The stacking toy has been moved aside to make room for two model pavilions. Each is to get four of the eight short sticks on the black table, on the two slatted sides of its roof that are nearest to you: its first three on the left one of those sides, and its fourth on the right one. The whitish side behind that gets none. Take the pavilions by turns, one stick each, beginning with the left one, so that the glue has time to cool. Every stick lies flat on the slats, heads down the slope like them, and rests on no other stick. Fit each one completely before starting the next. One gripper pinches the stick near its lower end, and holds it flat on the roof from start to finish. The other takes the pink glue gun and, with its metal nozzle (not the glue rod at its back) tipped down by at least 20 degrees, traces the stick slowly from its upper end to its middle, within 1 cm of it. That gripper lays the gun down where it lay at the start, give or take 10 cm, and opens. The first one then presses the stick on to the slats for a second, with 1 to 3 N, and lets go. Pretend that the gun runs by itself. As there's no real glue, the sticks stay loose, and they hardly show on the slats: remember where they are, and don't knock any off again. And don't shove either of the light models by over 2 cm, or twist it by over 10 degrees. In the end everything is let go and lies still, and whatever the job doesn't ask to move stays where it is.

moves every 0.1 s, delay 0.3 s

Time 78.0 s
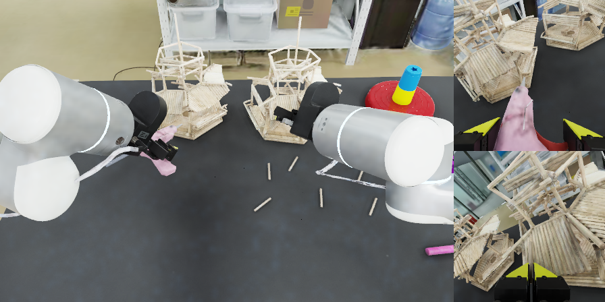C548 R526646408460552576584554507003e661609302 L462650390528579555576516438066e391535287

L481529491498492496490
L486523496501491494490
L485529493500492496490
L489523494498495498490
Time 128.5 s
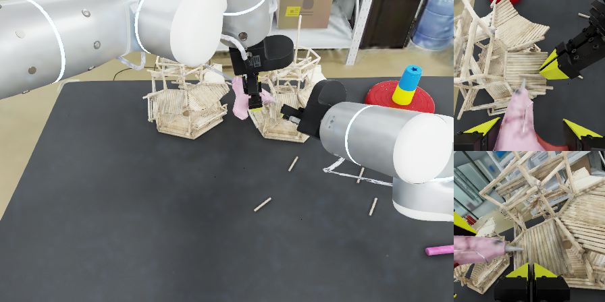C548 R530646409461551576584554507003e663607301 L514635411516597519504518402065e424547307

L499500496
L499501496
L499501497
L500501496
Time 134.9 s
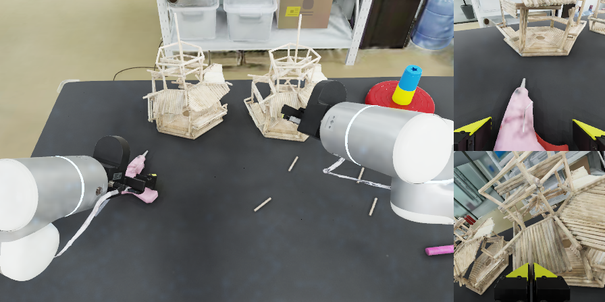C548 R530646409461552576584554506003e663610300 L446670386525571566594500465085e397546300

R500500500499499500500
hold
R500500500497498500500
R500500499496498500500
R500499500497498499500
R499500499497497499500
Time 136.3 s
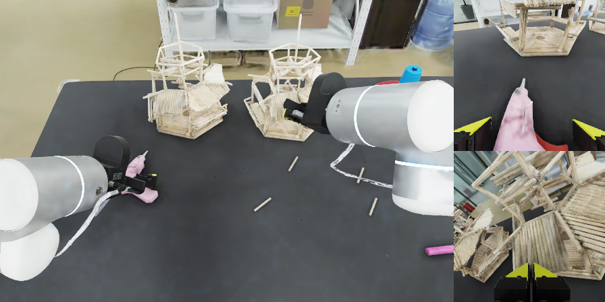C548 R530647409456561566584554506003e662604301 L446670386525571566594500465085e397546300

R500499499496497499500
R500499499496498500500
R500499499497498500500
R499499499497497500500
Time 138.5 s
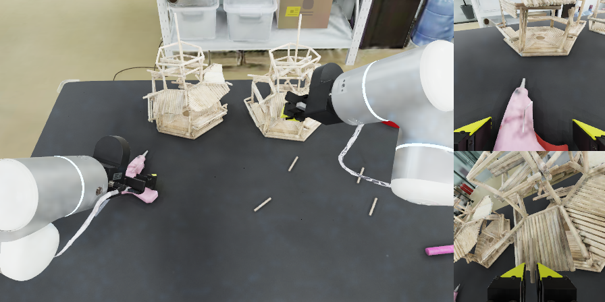C548 R530646408451569554584554506011e661595302 L446670386525571566594500465085e397546300

R510500472500502498508
R518505479500506494500
R528510484501511489500
R519506487501507491500
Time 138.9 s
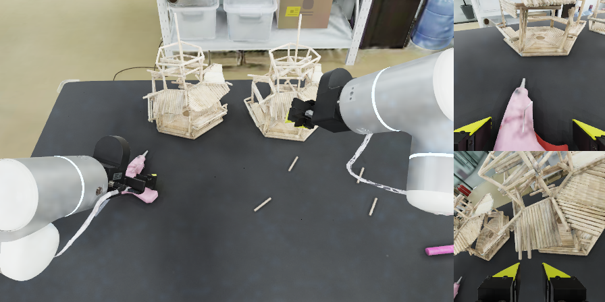C548 R533644400454569555585553505022e665592297 L446670386525571566594500465085e397546300

R520508488501507491500
R527512488501511488500
R530514484501512486500
R529512483501512486500
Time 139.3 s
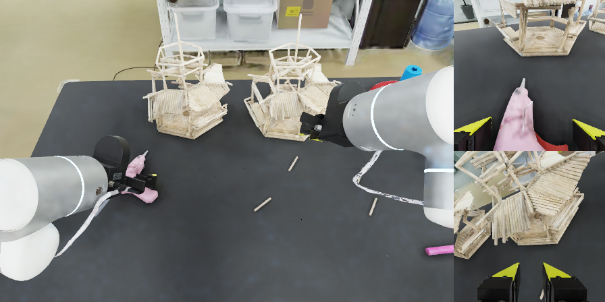C548 R542648395469574560590542495023e669586293 L446670386525571566594500465085e397546300

R528512483501512486500
R528512483501512486500
R527513483501512486500
R523512484501511488500
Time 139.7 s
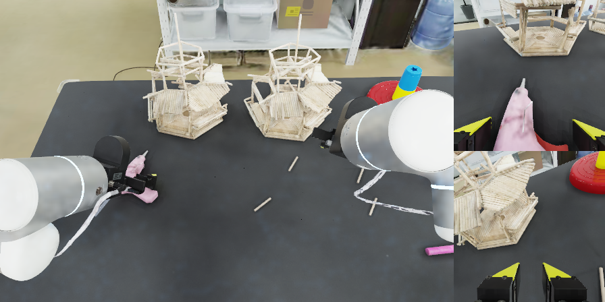C548 R555654390496576564594525477023e669580290 L446670386525571566594500465085e397546300

R513508489501506492500
R508509492501504494500
R510511494501505495500
R508513494500504496500
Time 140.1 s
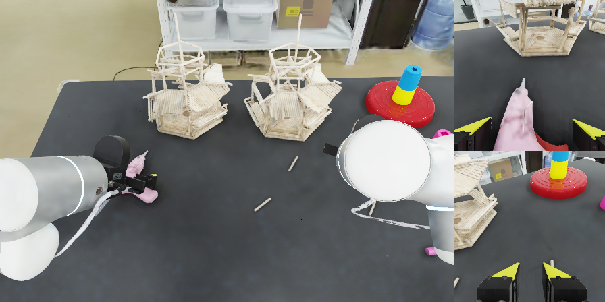C548 R567659385521574564592508461023e666575291 L446670386525571566594500465085e397546300

R505511495500503496500
R504509496500502497500
R500508497
R500507498
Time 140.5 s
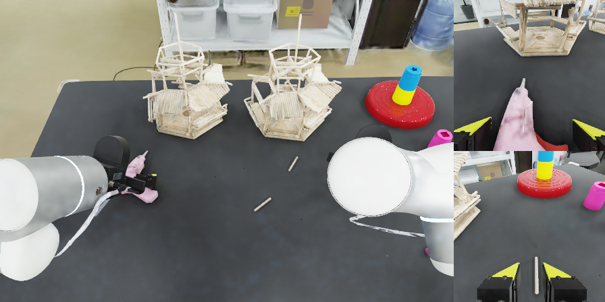C548 R572662383530571563589502455023e664575293 L446670386525571566594500465085e397546300

R500508499
R500509499
R500509499499501499500
R500508499
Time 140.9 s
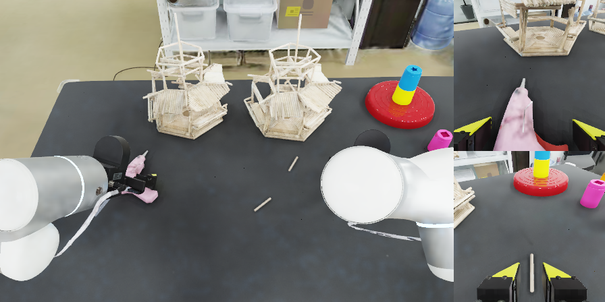C548 R572665382532571563589501454023e663575294 L446670386525571566594500465085e397546300

R499504500
hold
hold
hold
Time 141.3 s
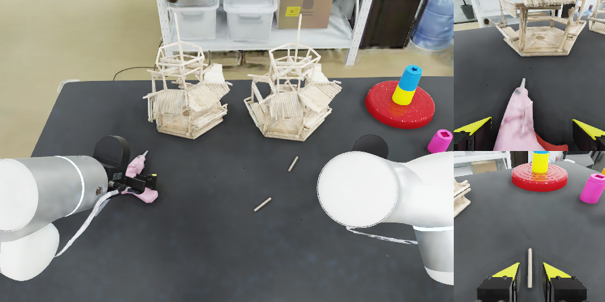C548 R572668381533571562588499453023e663576295 L446670386525571566594500465085e397546300

R499503501501500501495
R499505500501500501495
R500508498500500500495
R501508498499500500495
R500507499
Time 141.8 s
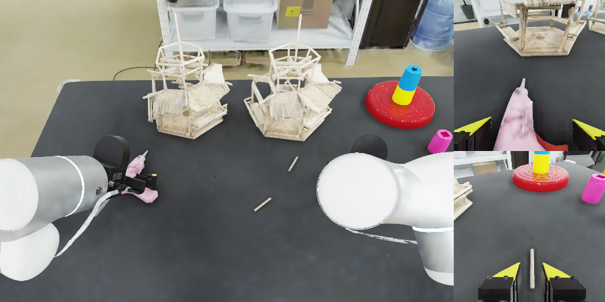C548 R572668382533570563588500453020e663577296 L446670386525571566594500465085e397546300

R500506499
R500505500
R500503500500500500495
R501502500500500500495
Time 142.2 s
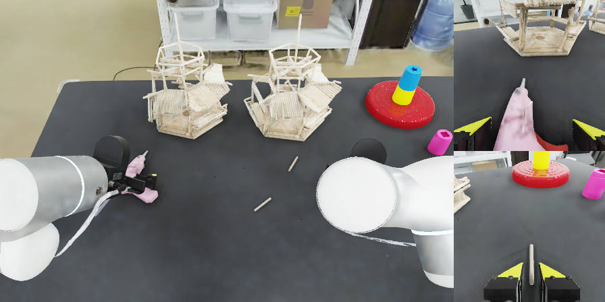C548 R572670381533571563589500453015e663578296 L446670386525571566594500465085e397546300

R501501500500500500495
R500501500500500500495
R500501500500500500495
R500501500500500500495
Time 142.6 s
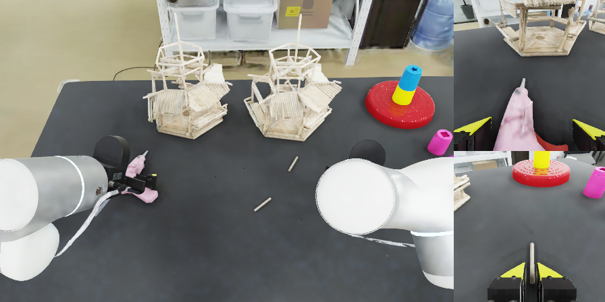C548 R572671382533571563589500454010e662578296 L446670386525571566594500465085e397546300

hold
hold
hold
R500501499500501500508
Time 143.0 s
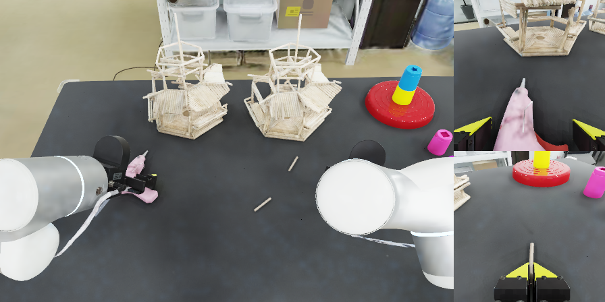C548 R572671382533571563589500454003e662578296 L446670386525571566594500465085e397546300

hold
hold
hold
hold
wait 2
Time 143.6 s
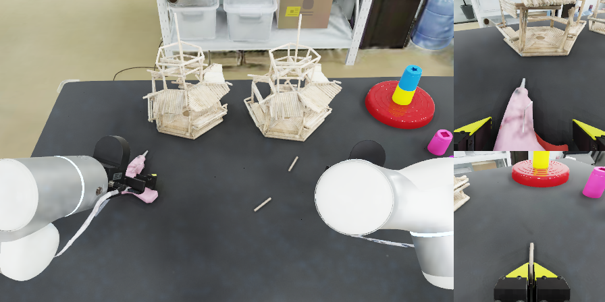C548 R572671382533570563588500453003e662578297 L446670386525571566594500465085e397546300

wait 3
R496494500
R491488501
R476478504501498502500
R462470507502496503500
R457471507504496505500
R457476507504496505500
R459481505503495505500
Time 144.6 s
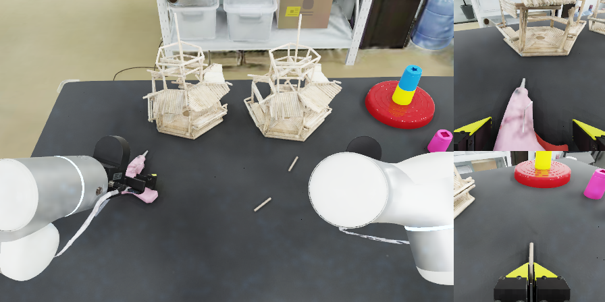C548 R568667382532572562588500453003e660577298 L446670386525571566594500465085e397546300

R473487504503497504500
R474487503503497504500
R468487504503497504500
R461484505503496506500
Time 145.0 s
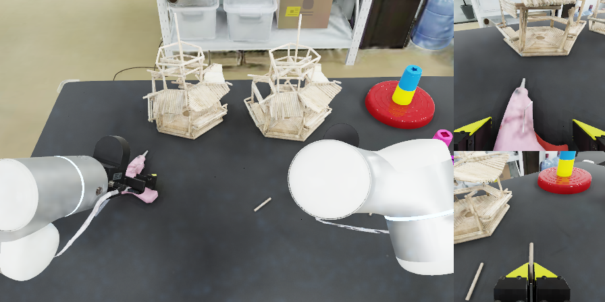C548 R553660384525571566590508458003e655578303 L446670386525571566594500465085e397546300

R472487503502496504500
R474488503503497504500
R468486504503497504500
R460485504503496505500
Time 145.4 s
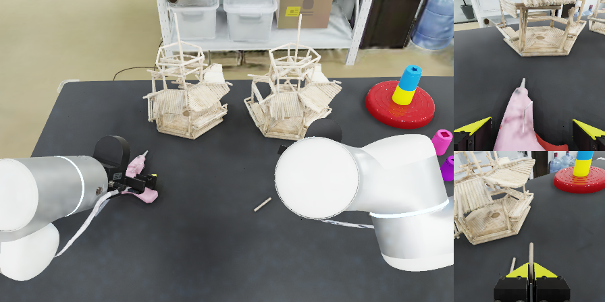C548 R542657385518570569591514462003e651579306 L446670386525571566594500465085e397546300

R472487503503497504500
R473488502503497504500
R468487503503496505500
R461484504503496506500
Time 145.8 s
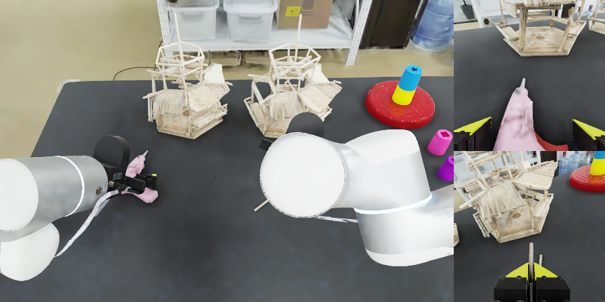C548 R531653386511569572592520466003e646580309 L446670386525571566594500465085e397546300

R474488503502498504500
R474488503502497503500
R467487504503496505500
R461484504504496506500
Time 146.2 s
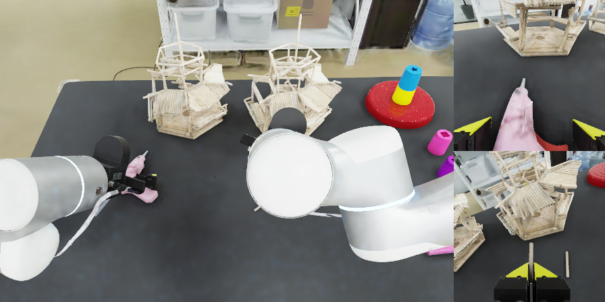C548 R521649387504567574592527471003e642582312 L446670386525571566594500465085e397546300

R474489502502497504500
R474490504502497503500
R468489507503497504500
R461488508503497505500
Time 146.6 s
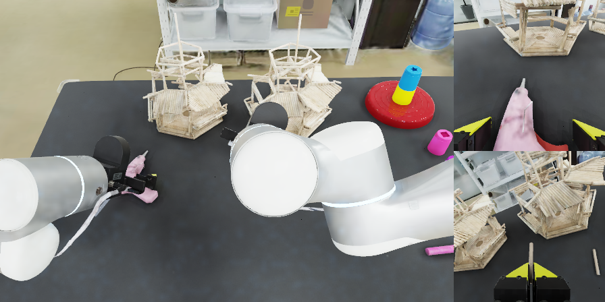C548 R509646389497565576591533476003e637584315 L446670386525571566594500465085e397546300

R474492504502498503500
R474493507502498503500
R467492510503497504500
R462493512503497505500
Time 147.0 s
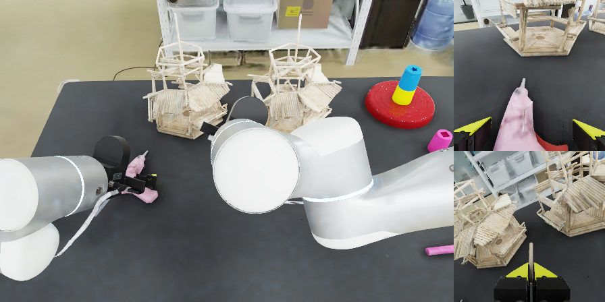C548 R498643391491563577591538480003e630586319 L446670386525571566594500465085e397546300

R475496507501498503500
R476498509501498502500
R470497513502498503500
R464497516503498504500
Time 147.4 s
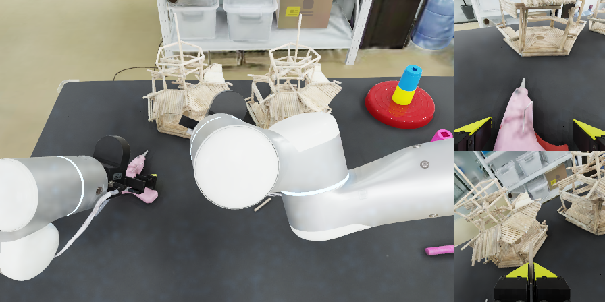C548 R487641394485560579589543485003e623589321 L446670386525571566594500465085e397546300

R476499510502499502500
R477501512501498502500
R473500516502497503500
R473501520502498503500
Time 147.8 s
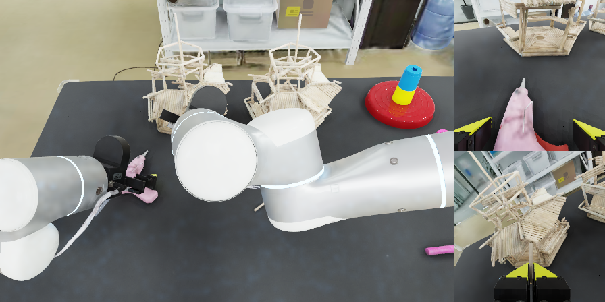C548 R477641398480557579588547488003e616592324 L446670386525571566594500465085e397546300

R484501513
R491502513501500502500
R492502514502499502500
R495504516502499502500
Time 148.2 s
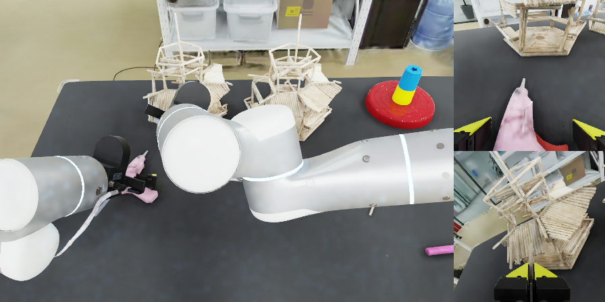C548 R468641404475555580586550492003e609596325 L446670386525571566594500465085e397546300

R498505514
R499504512
R499502509501500501500
R499501507
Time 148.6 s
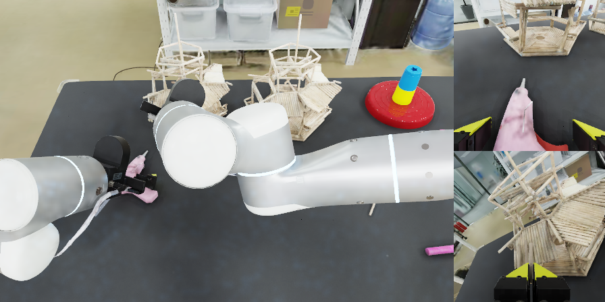C548 R464642408472553580585552495003e606599326 L446670386525571566594500465085e397546300

R501502508
R502502508500500501500
R502502507
R502501506
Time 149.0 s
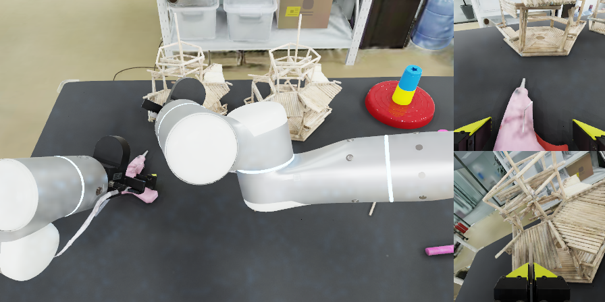C548 R464644411471552580584553495003e605601326 L446670386525571566594500465085e397546300

R501500503
hold
hold
hold
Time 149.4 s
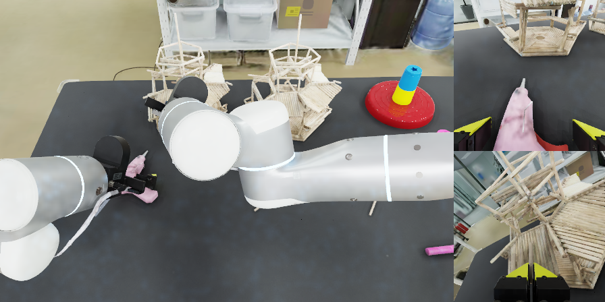C548 R464645414471552580584554495003e605602326 L446670386525571566594500465085e397546300

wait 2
R499501501 L500500500500500500460
R500503502 L500500500500500500460
R500504502 L500500500500500500460
R501505501 L500500500500500500460
R500504501 L500500500500500500460
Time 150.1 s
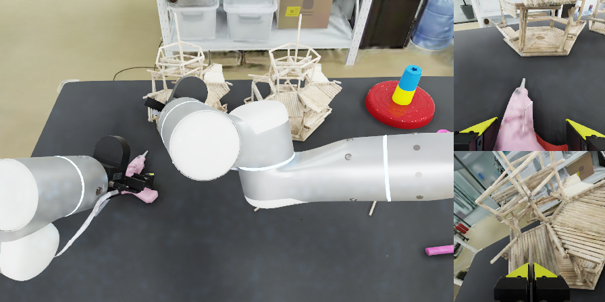C548 R464645414471552580584554496003e605602326 L446670386525571566594500465069e397546300

R500503501 L500500500500500500460
R501502501 L497493499500501500490
L495486498500503501490
L490472499500505502490
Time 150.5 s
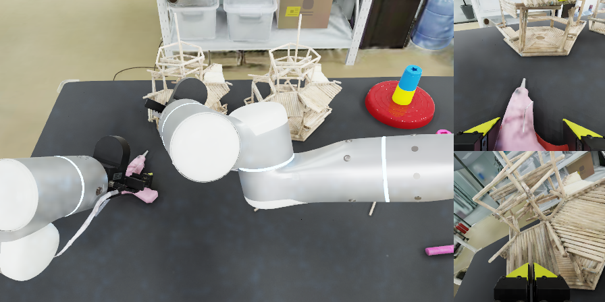C548 R464646414471552580584554496003e605603326 L446670386525571566594500465065e396546299

L487462500500507503490
L488461504501504501490
L490458507501506501490
L493459505500511504490
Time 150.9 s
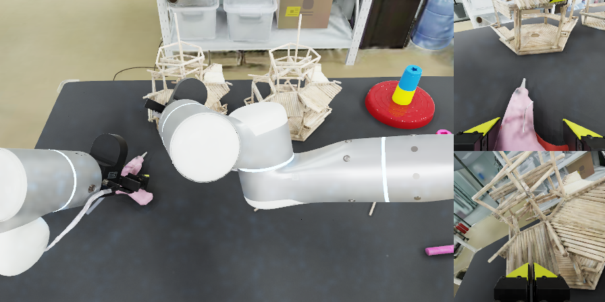C548 R464646414471552580584554496003e605603326 L444666384526574562590504457065e388544293

L494459507501508501490
L498463512501509502490
L500472513499513506490
L502473519499514507490
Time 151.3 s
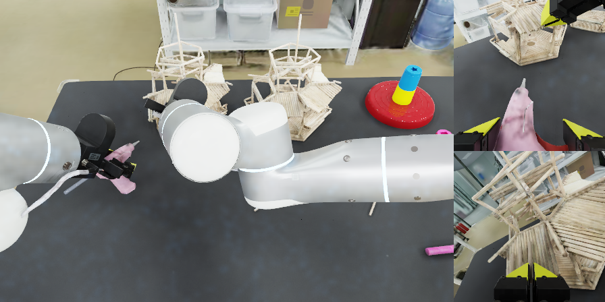C548 R464646414471552580584554496003e605603326 L440654385528577557584509446065e371542279

L502474524500515507490
L502476525499515507490
L501478524499514507490
L501477525500514507490
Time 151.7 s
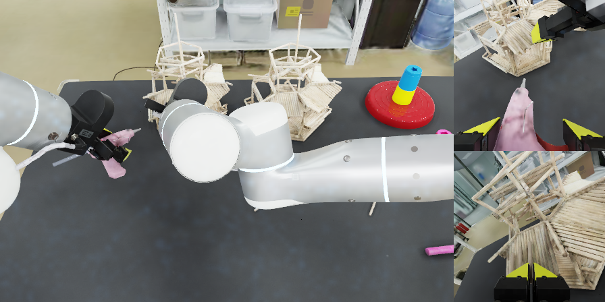C548 R464646414471552580584554496003e605603326 L440646389531582548570515430065e365543273

L503479525499515507490
L504479525499515507490
L504478526500515507490
L503479525500515508490
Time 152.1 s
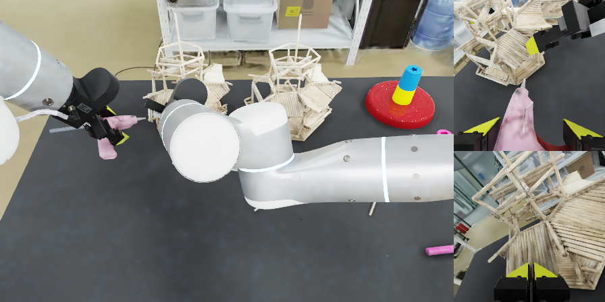C548 R464646414471552580584554496003e605603326 L440641396531587538550519415065e366543275

L503479525499515508490
L506481528499514507490
L508483530500513506490
L507489521501508504490
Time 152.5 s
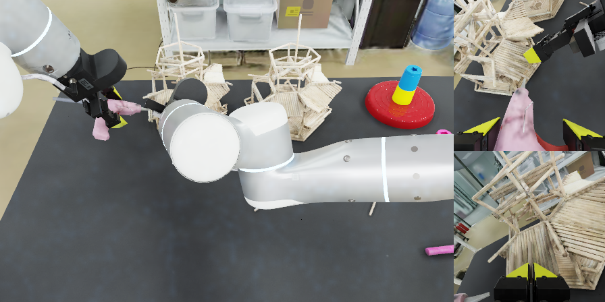C548 R464646414471552580584554496003e605603326 L440636403528592527526520406065e369544280

L508494518501505503490
L507498516500505503490
L508498516500504502490
L508498514500504502490
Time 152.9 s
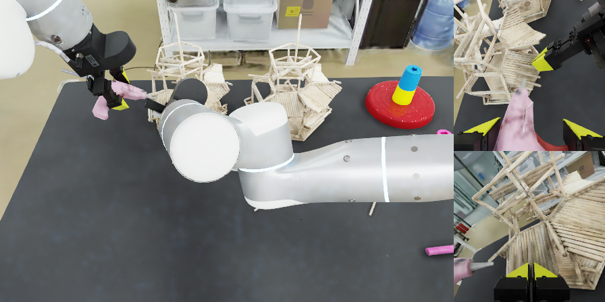C548 R464646414471552580584554496003e605603326 L442631411525594522509520402065e375546287

L506498511500503502490
L505498509500502501490
L504498507
L504498507500502500490
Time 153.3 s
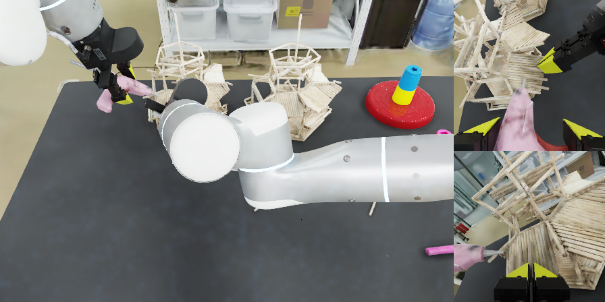C548 R464646414471552580584554496003e605603326 L444632416523595519503519402065e378548292

L504499506
L505498507501501500490
L505498506500502501490
L503498503
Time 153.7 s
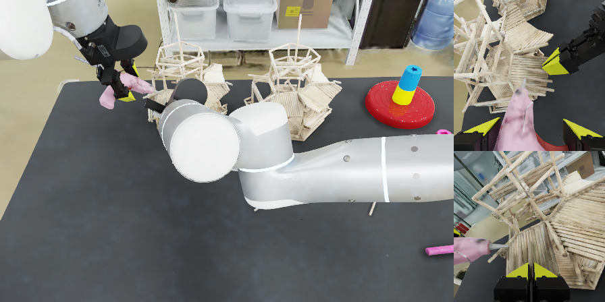C548 R464646414471552580584554496003e605603326 L445632418522596518500519402065e380549294

L502498503
L500498501
hold
hold
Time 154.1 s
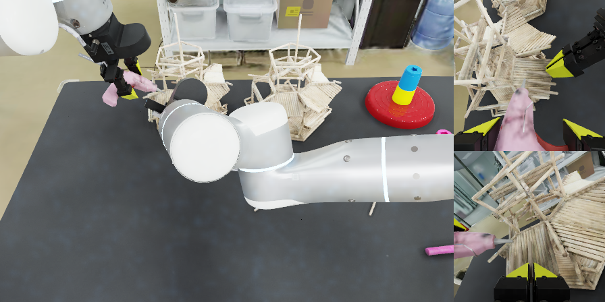C548 R464646414471552580584554496003e605603326 L446632420522596518498518402065e382550296

hold
L502501500
L503503500
L505505500
L506507500
L505508499
L504508499
L502505499
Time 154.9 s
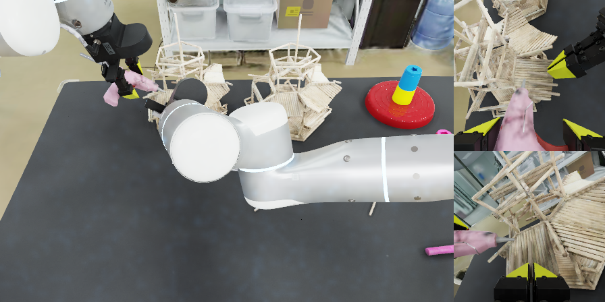C548 R464646414471552580584554496003e605603326 L447632420521596518498519402065e382550296

L501504499
L500503498
L500503496
L499503495
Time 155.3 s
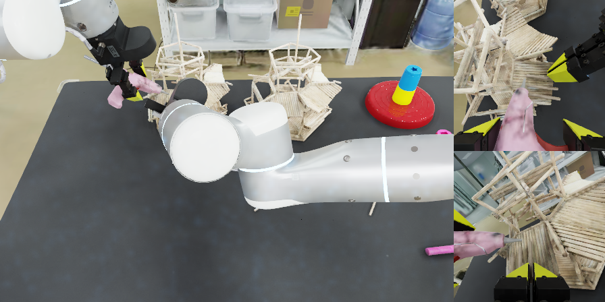C548 R464646414471552580584554496003e605603326 L449634420522596518498519402065e383551297

L498502496
L497501497
L497501496
L497502496
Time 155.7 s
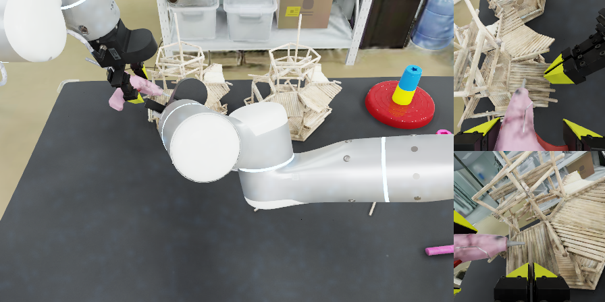C548 R464646414471552580584554496003e605603326 L449635419522596518497519402065e382551297

L497502496
L497502496
L498502496
L498502496
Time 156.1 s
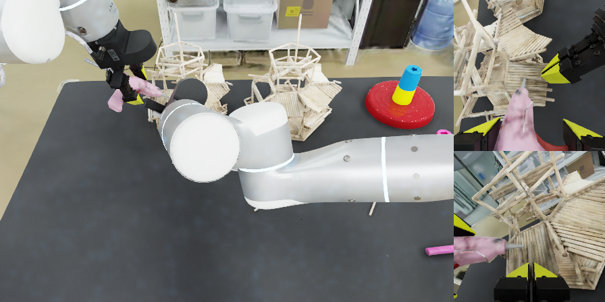C548 R464646414471552580584554496003e605603326 L449635418522596518497519402065e382550296

L498502496
L497502496
L497502497
L497502497
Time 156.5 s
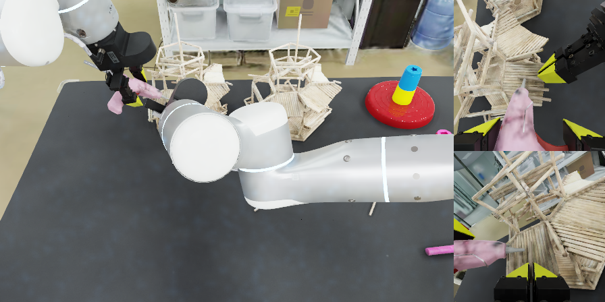C548 R464646414471552580584554496003e605603326 L449635417522596518498519402065e381550295

L497501496
L497501496
L497502496
L498502496
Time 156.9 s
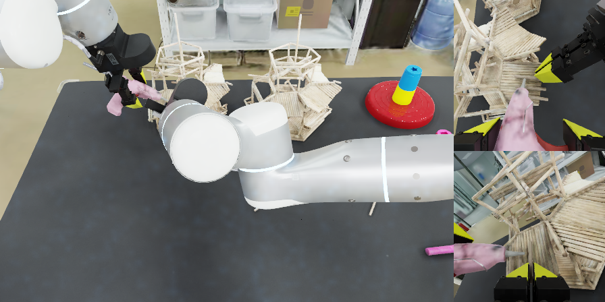C548 R464646414471552580584554496003e605603326 L449635416522596518497519402065e381549295

L498502496
L497502496
L497502496
L497502497
